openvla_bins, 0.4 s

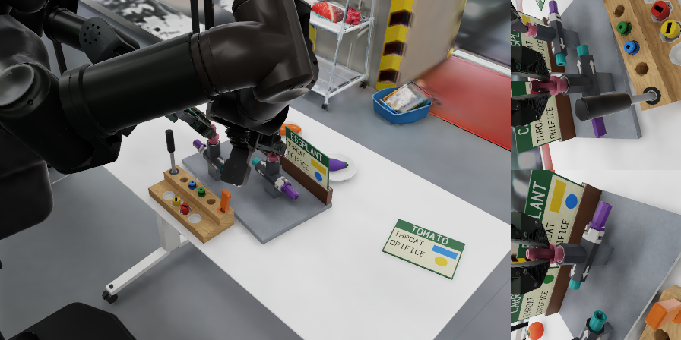R 42 -47 1206, 25 23 94, -91 -27 31, 15. L -105 -97 1254, 60 42 69, -37 -62 70, 16. Camera 890, 1 -77 -64

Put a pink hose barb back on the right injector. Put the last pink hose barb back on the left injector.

128 134 132 128 128 128 0 128 134 132 128 128 128 0
